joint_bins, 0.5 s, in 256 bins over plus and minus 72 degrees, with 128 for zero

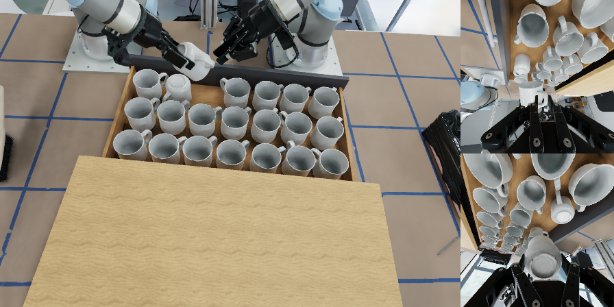R joints 93 -109 127 -97 -50 60, 278 -53 236, -18 63 -76, -90 -42 -13, 76. L joints -92 -58 -144 -47 44 -116, 288 36 257, 22 -73 -65, 97 26 3, 26. Camera 878 14 795, -49 7 -87, 2 100 7

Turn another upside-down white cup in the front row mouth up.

115 134 128 156 143 74 105 132 127 124 135 117 115 76
